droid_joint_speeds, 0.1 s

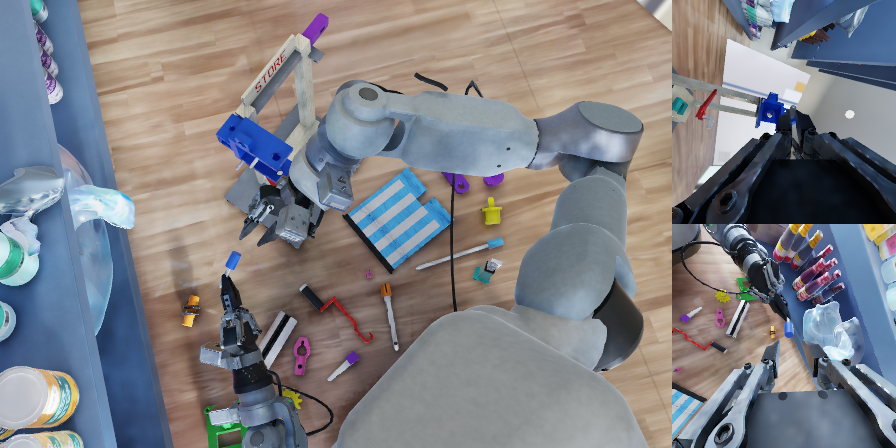R joints -36 38 -5 115 -8 4 -66, 403 -56 398, 17 67 -72, 69 44 57, 33. L joints 87 -77 -10 -92 -107 20 36, 400 20 336, 83 -50 24, 0 43 90, 7. Camera 116 44 1433, 19 -20 -96, -72 -69 0

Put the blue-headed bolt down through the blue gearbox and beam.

[-0.05, 0.21, -0.18, -0.07, -0.26, -0.05, 0.12, 0.68, 0.00, 0.00, 0.00, 0.00, 0.00, 0.00, 0.00, 1.00]
